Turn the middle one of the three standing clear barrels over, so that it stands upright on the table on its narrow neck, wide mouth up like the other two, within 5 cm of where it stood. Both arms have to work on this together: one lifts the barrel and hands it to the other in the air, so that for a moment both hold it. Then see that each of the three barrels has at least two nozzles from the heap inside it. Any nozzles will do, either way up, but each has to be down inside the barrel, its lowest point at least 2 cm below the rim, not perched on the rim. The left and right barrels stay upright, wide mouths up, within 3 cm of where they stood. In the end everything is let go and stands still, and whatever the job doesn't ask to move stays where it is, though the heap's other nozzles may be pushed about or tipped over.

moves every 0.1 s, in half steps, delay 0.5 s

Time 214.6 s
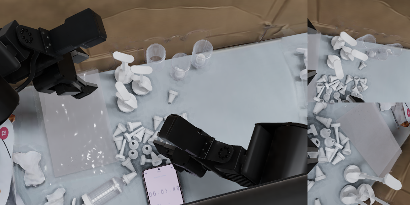C577 R506712283441575530547501588010e612651235 L472684308540591513530500405053e406617234

R515458582504510503500e479504526
R512472563502508502500
R514488564500508500500
R513498561
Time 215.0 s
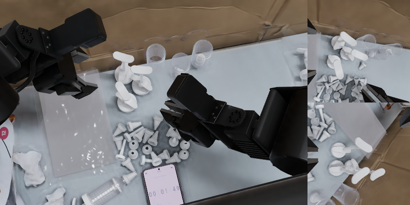C577 R510699299444575535554501584010e611651240 L472684308540591513530500405053e406617234

R513500558502504500500
R510510543
R509522528
R507526518500502498500
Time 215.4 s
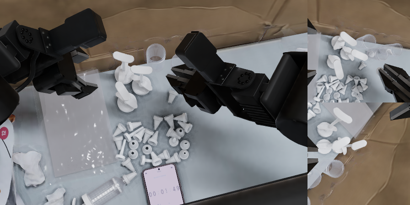C577 R512693311445574539558500581010e608651245 L472684308540591513530500405053e406617234

R506520511
R503516507
R502514502
R502514500
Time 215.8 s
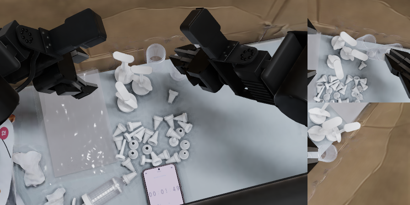C577 R514695321446574541560500580010e607650249 L472684308540591513530500405053e406617234

R502516500
R502518498
R504516499
R504510499
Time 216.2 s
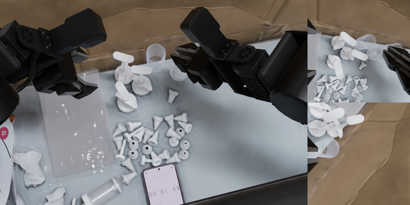C577 R515699322446574541561500580010e607650249 L472684308540591513530500405053e406617234

R504506501
R502502498
hold
hold
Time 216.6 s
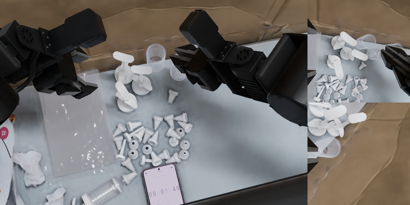C577 R514701323446574541561500580010e606650249 L472684308540591513530500405053e406617234

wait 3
R502500500500500500514
R502500500500500500507
R500500500
hold
hold
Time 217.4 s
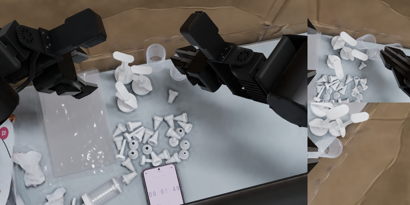C577 R515702322446574541561500580010e607650249 L472684308540591513530500405053e406617234

hold
hold
R499480494
R501460486
